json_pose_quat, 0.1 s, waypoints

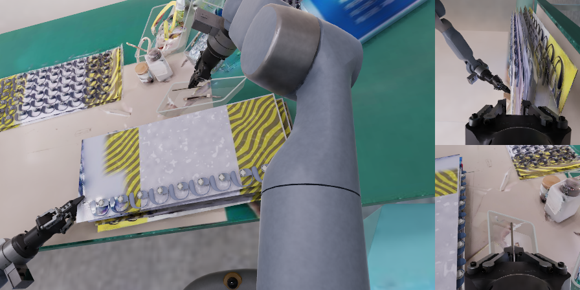R 660 -35 81, 3 65 -76, 99 -15 -9, 3. L 359 278 82, 54 -84 1, 0 -1 -100, 23. Camera 121 -213 763, 43 15 -89, -9 -97 -21
{"right": {"position": [0.660, -0.035, 0.081], "rotation": [0.254, -0.720, -0.602, -0.233], "gripper": 0.003}, "left": {"position": [0.359, 0.278, 0.082], "rotation": [0.196, -0.199, 0.677, -0.681], "gripper": 0.023}}

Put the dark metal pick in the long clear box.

{"right": {"position": [0.655, -0.032, 0.042], "rotation": [0.257, -0.720, -0.601, -0.235], "gripper": 0.000}, "left": {"position": [0.359, 0.277, 0.082], "rotation": [0.195, -0.200, 0.679, -0.679], "gripper": 0.000}}
